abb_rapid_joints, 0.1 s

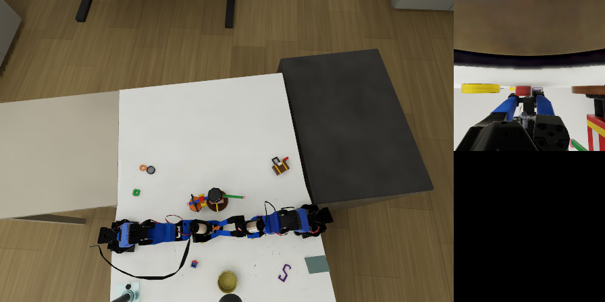R joints 12 32 47 -77 91, -10 -6 80, -1 100 -2, 100 1 -3, 9. L joints -6 33 35 -42 93, 5 -4 19, -1 -90 -44, 100 -1 0, 24. Camera -25 -43 894, 33 -1 -94, -8 -100 -1
T_ROB_R: MoveAbsJ [11.6,32.1,46.9,-76.7,91.4], vmax, fine, tool0;
T_ROB_R: g_MoveTo 9.4;
T_ROB_L: MoveAbsJ [-6.4,32.6,35.5,-42.1,92.5], vmax, fine, tool0;
T_ROB_L: g_MoveTo 24.4;

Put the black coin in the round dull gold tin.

T_ROB_R: MoveAbsJ [11.5,26.0,49.2,-71.3,91.7], vmax, fine, tool0;
T_ROB_R: g_MoveTo 0.0;
T_ROB_L: g_MoveTo 0.0;
